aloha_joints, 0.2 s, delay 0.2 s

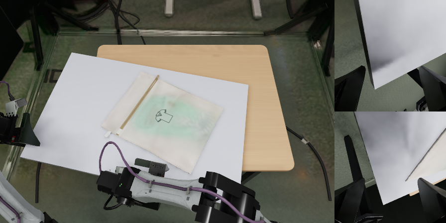R joints 72 126 91 -60 24 -3, 172 7 47, 36 -20 -91, 90 -19 40, 87. L joints 38 135 103 -76 30 51, 314 482 39, 10 -56 -82, -16 -82 54, 87. Camera 4 -4 893, 45 -1 -89, 0 -100 1
[0.672, 2.363, 1.796, -1.321, 0.529, 0.896, 1.00, 1.265, 2.205, 1.587, -1.048, 0.418, -0.049, 1.00]

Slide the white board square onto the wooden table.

[0.642, 2.315, 1.718, -1.314, 0.584, 0.849, 1.00, 1.230, 2.208, 1.559, -0.987, 0.426, -0.093, 1.00]
